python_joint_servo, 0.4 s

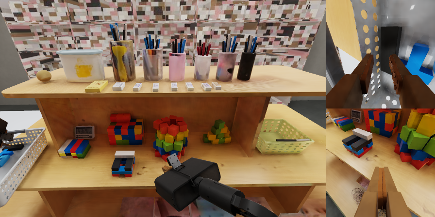R joints 145 -107 30 112 -2 -94 -144, 475 1 95, 71 52 -47, 59 -81 0, 0. L joints -70 29 81 -96 -93 34 54, 648 687 51, 55 11 -83, -82 -16 -56, 17. Base. Camera 132 -3 482, 89 3 -45, 3 -100 -1
right.servo_j([2.536, -1.866, 0.517, 1.963, -0.037, -1.645, -2.522])
right.gripper.move(0.000)
left.servo_j([-1.222, 0.514, 1.410, -1.673, -1.628, 0.596, 0.939])
left.gripper.move(0.017)
base.move(0.000, 0.000, 0.000)

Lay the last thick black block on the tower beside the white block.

left.servo_j([-1.206, 0.520, 1.403, -1.663, -1.636, 0.588, 0.943])
left.gripper.move(0.000)
